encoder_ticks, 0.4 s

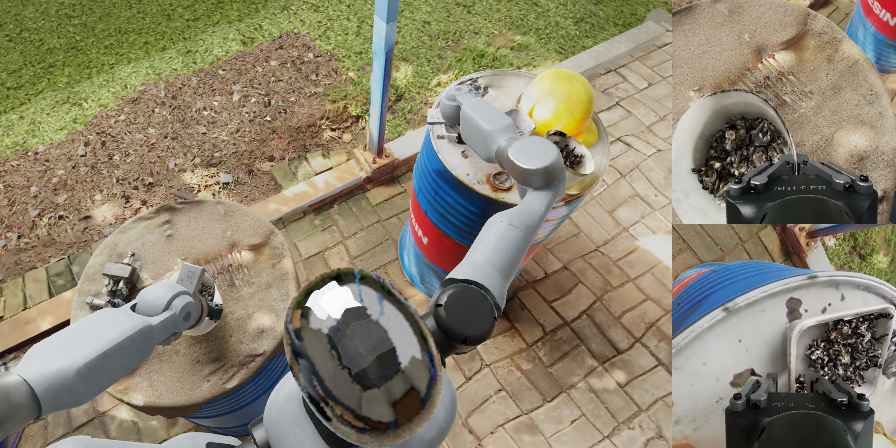R joints -152 -23 87 54 13 -32 -46, 485 -796 18, 15 -50 -85, 68 -57 45, 31. L joints 108 49 -58 -129 -122 32 -15, 379 119 93, 27 -23 -93, -76 -65 -6, 4. Camera -81 80 1117, 42 -28 -87, -55 -83 0
324,1787,3043,2660,2199,1687,1521,31,3277,2601,1386,583,659,2407,1874,4

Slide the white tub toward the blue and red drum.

324,1787,3043,2660,2199,1687,1521,32,3316,2661,1420,587,652,2320,1861,0
